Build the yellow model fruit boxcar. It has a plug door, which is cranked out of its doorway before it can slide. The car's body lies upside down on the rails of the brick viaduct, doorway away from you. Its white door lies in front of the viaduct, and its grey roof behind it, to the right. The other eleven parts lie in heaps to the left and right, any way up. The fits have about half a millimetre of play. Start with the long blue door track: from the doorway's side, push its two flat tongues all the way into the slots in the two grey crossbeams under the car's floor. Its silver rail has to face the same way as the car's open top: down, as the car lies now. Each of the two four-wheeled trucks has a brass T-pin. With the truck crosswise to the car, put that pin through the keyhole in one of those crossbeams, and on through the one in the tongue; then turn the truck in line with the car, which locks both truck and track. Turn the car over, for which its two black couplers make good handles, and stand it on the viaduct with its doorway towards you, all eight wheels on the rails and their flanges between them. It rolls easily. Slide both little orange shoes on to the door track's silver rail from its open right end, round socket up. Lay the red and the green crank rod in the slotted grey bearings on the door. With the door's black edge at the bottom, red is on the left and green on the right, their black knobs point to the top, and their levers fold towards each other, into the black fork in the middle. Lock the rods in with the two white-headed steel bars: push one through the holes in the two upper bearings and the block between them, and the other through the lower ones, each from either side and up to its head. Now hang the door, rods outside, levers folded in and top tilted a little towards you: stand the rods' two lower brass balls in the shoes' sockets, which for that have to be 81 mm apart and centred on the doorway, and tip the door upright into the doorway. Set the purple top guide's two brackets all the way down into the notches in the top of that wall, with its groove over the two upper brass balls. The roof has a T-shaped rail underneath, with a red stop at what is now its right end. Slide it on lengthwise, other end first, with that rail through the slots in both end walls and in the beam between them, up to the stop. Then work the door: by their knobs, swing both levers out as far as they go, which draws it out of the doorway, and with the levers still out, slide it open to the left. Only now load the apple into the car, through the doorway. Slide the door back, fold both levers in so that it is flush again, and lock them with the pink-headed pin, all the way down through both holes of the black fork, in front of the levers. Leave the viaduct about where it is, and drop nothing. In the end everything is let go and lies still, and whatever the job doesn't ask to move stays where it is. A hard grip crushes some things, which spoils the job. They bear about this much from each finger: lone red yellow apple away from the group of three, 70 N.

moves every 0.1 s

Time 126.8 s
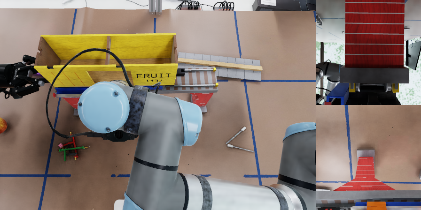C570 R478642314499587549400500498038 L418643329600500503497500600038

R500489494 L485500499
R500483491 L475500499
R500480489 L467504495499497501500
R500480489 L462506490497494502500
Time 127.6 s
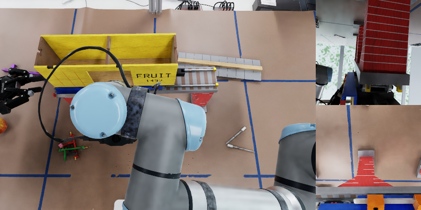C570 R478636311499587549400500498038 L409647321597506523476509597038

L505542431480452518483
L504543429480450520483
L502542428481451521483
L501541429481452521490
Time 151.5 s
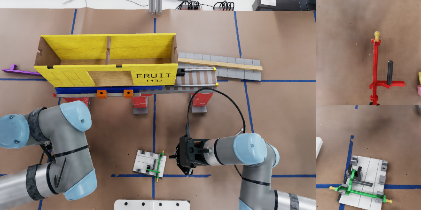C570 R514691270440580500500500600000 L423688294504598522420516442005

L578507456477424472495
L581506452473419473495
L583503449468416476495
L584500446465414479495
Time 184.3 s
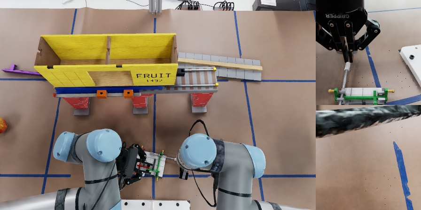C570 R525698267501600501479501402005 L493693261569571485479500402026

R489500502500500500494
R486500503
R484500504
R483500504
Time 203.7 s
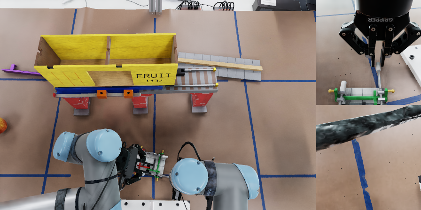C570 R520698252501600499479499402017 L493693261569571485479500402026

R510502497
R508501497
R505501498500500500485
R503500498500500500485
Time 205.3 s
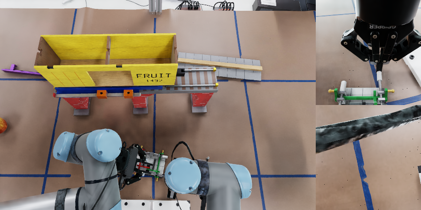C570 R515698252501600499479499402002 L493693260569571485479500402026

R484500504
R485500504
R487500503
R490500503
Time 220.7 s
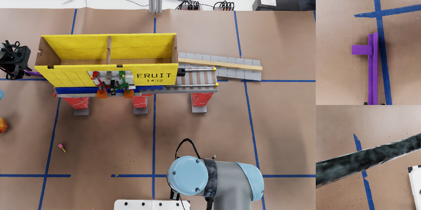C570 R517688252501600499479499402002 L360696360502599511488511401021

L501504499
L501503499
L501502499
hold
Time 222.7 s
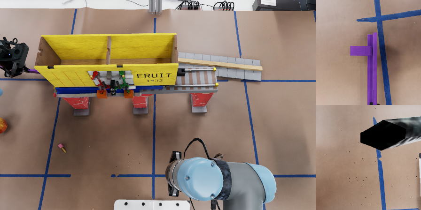C570 R510676258484598510492509401002 L362690360501599511488511401005

R454406545526472532498 L532426503507497506495
R453401547527471533498 L541413502510497508495
R453399548528471534498 L544401496512496509495
R453398548528471534498 L543394490513495509495
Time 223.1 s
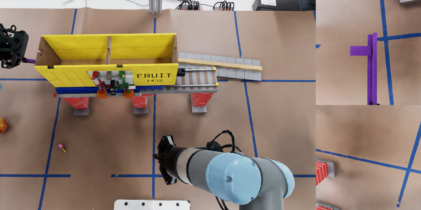C570 R498654269454586523510531405002 L371670361495598518490518402006

R453398547529471534498 L538389482514495509495
R453397547529471534498 L533387476514495509495
R454398546529471534498 L526386467514496509495
R453397546529471535498 L521386461513496509495
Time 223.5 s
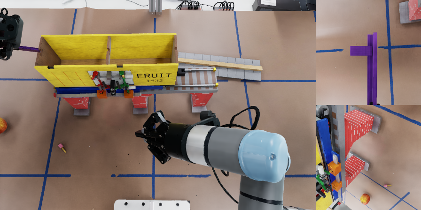C570 R486629281427563526519556419002 L379643356487595529492528404006

R455399544528471534498 L516388453513497508495
R457402543528472533498 L513391447512498508495
R465418535524476528498 L511395439511499508495
R473433528520480522498 L511399433510500507495
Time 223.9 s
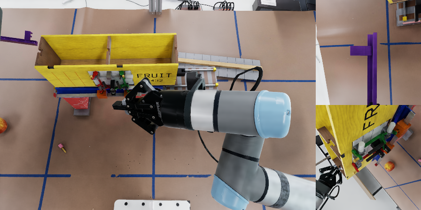C570 R476606291408535518517577438002 L383617343480590538491537408006

R483455519514487515498 L519410427506502506495
R490473511508492509498 L528421423502504504495
R495486506504496505498 L550445430496504499495
R498493503502498502498 L568466439490504495495
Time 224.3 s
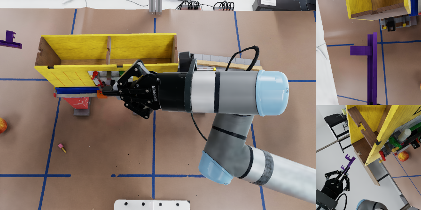C570 R473598295404524512514583447002 L390597326478589541488539409006

R499497502 L588488454485502491495
L603503466481500488495
L612511474479497486495
L618515479478495486495
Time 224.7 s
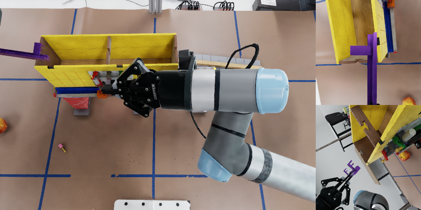C570 R472597295403523512514584447002 L412596317487595528490527404006

L621513480477493486495
L622510479477492487495
L609509481479492489495
L595509483482492491495
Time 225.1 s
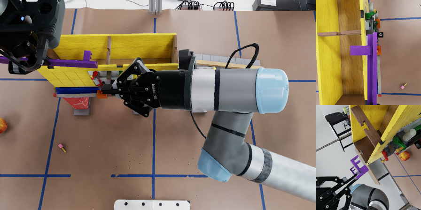C570 R472597295404523512514584447002 L440599312496599509498509400006

L568514490487494494495
L545520496492496496495
L526521500495498498495
L515520502
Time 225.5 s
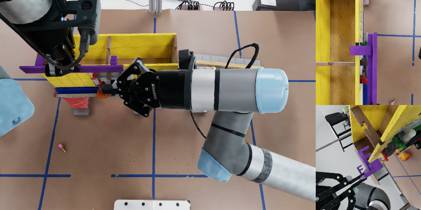C570 R472597295404524512514584447002 L453603311500600501502501400006

L508515502
L504511501
L502507500
L501504500
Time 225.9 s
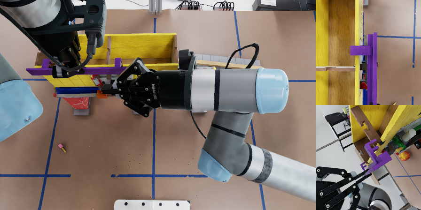C570 R472597295404524512514584447002 L454606311500600500502500400006

L501503500
hold
hold
hold
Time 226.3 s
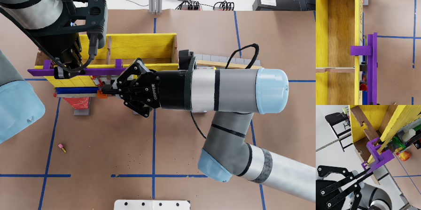C570 R472597295404524512514584447002 L455607311500600500503500400006

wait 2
L500500500
L500502500
L500504500
L500505500
L500506500
L500507500
L500506500
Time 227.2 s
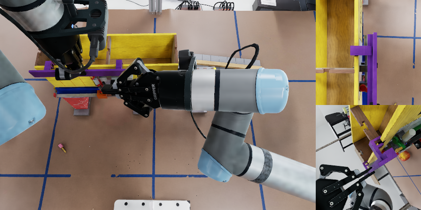C570 R472597295404523512514584447002 L455608311500600500503500400006

L500506500
L500504500
L499503500
L499502500
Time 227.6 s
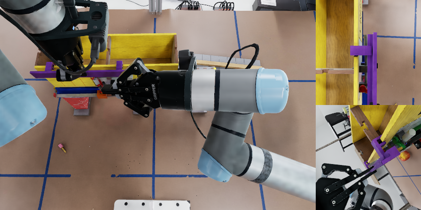C570 R472597295404523512514584447002 L455609311500600500503500400005

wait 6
L501500500
L501501500
L501502500
L501503500
L500504500
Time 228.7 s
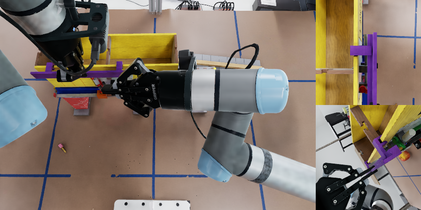C570 R472597295404524512514584447002 L455609311500600500502500400005

L500505500
L500505500
L500505500
L500504500
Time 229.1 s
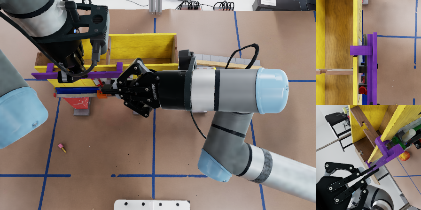C570 R472597295404524512514584447002 L455610311500600500502500400005

L500504500
L500503500
L500502500
hold
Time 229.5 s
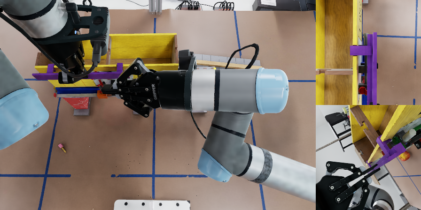C570 R472597295404524512514584447002 L455611311500600500503500400005

hold
hold
L500501500
L500501500
L500502500
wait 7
L499501500500500500514
L499501500500500500507
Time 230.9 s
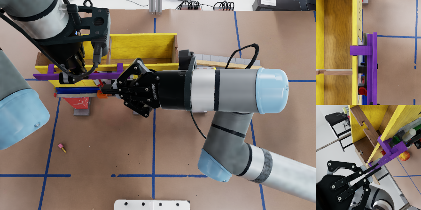C570 R472597295404524512514584447002 L455612311500600500502500400005

L499501500500500500507
L499500500500500500507
R509502505500502498532 L500497500
R518504510501503496532 L500495500
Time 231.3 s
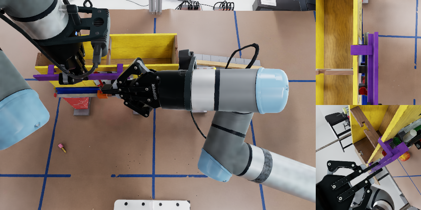C570 R472597295404524512514584447002 L455612311500600500502500400012

R542507522501507492532 L500485501
R562511534501511487532 L500476501
R582513542501514483522 L498471510509507498500
R595515548500517480509 L496470517517513497500
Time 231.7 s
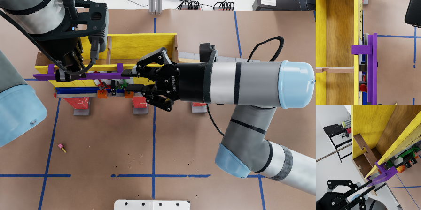C570 R486599302408533520518583447034 L454608311500600501501501400012

R602518550498519479500 L492471534533522495500
R606521550496521478500 L489472548547529492500
R605528551493522477500 L479470557555527489500
R604534552491524476500 L471465561559524486500
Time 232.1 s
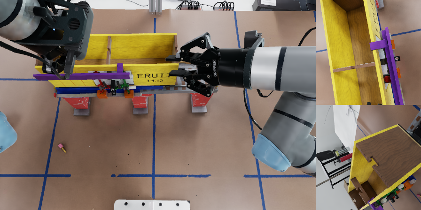C570 R510605315420549533523577441035 L451603322510594533482535408012

R599544554488525476500 L454464558555515482524
R594553556486525476500 L439466553550508479524
R586563559483525477500 L424476544540501475524
R579570560481525478500 L412485538532497472524
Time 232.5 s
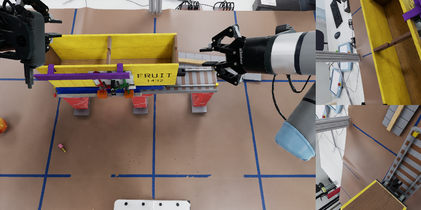C570 R533616328439568541524565428035 L439596336528569567483572432032

R571578562480525479500 L405500529522496467509
R564583563479525479500 L401515522514496463500
R555587564477524480500 L406531511503499458500
R549590564476524480500 L412544502495503454500
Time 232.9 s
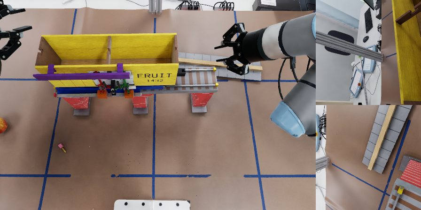C570 R548636344461584538518547414035 L418599343543549576508581443036

R543593564474524480500 L430559491483510450500
R538595564473524479500 L447570482474517448500
R533594562471524479500 L471579474463524451500
R529592560469525479500 L491584467455531454500
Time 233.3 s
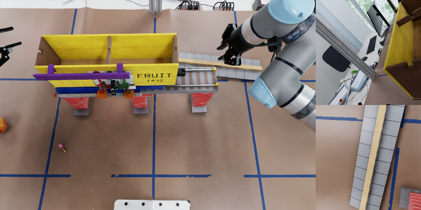C570 R558660359483596523505524403035 L405615341569538561532560427036

R522575549472522482500 L509582463449535464500
R517559538476519485500 L521578462447538473500
R511537524483513490500 L521563467455534484500
R506521514490508493500 L519550473464529492500
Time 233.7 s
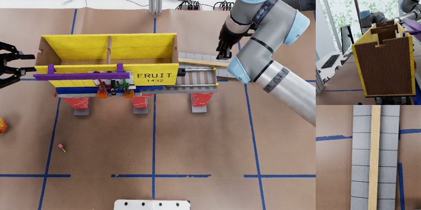C570 R562675369498600504491504400035 L409634332592534521516517403036

R503511507494504496500 L512532483476520497500
R502505503497502498500 L507519490486512499500
R501502502 L504509496493507500500
L502503499497503500500
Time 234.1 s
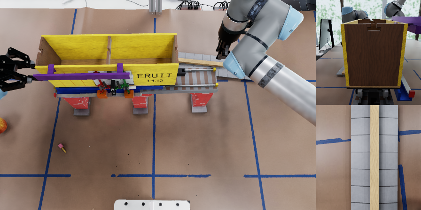C570 R563677371501600500489501401035 L411640328594534504504501400036

hold
hold
hold
hold
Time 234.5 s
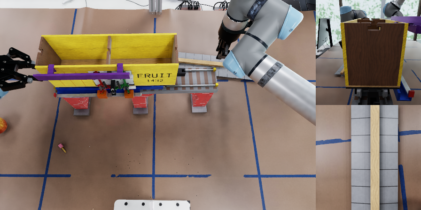C570 R563677371501600500489500401035 L411640329594534503503500400036

hold
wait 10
R503504499
R506507499
R513517499
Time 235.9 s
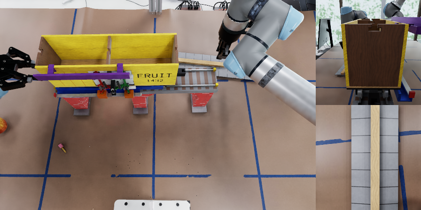C570 R564678371501600500489501401035 L411640329594534503503501400036

R520525498
R521533498
R520538497
R515539498
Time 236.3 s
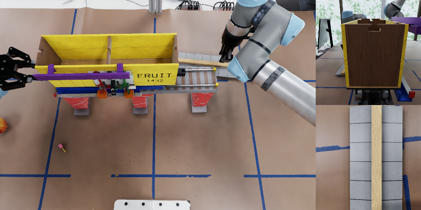C570 R569684371501600501488501401035 L411640329594534503503501400036

R510538498
R506533498
R503529499
R501522499
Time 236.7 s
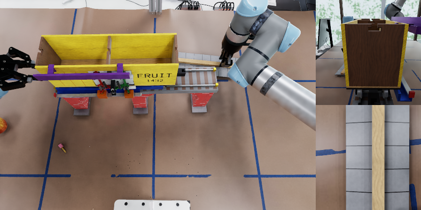C570 R571692370501600500488501401035 L411640329594534503503500400036

R500516499
R498510499
R497505499
R497503499
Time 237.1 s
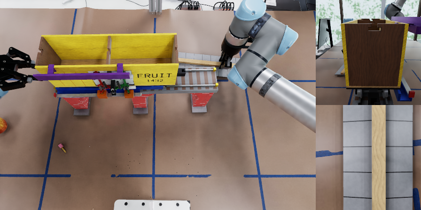C570 R571696370501600500488500401035 L411640329594534503503500400036

R497501500
R497501500
R498500500
hold
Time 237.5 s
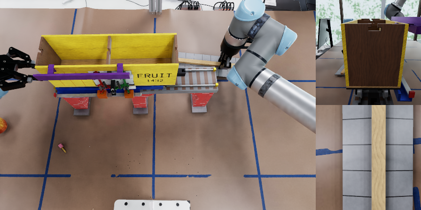C570 R571696370501600500489500401035 L411640329594534503503500400036

hold
hold
hold
R500500500500500500466
R500500500500500500466
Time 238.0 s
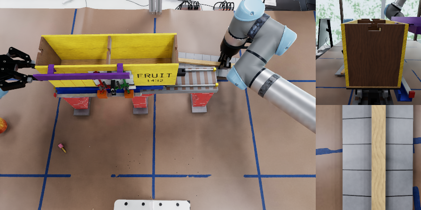C570 R570696370501600500489500401035 L411640329594534503503500400036

R500500500500500500466
hold
R500500500500500500475
R500500500500500501482
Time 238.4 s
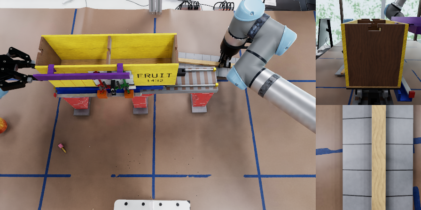C570 R570696370501600500489500401019 L411640329594534503503500400036

R500500500500500501482
R500496500500500501482 L503501500
R501492500 L506502500
R502481500 L512504500
R503470501 L517506500
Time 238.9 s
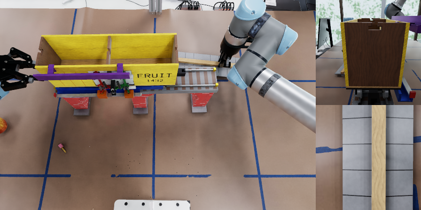C570 R570694370500600500489500401019 L412641329594534503503500400036

R505453497501499500490 L519506500
R506439494502498501490 L518506500
R510421486504497502490 L515504500
R512407479506495503490 L512503500
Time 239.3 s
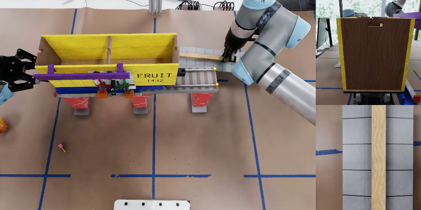C570 R571680368499600502490502400019 L417642329594534503503500400036

R513398471507495503490 L508502500
R513392465507495503490 L505501500
R511390458506497503490 L503500500
R509390454506498502490
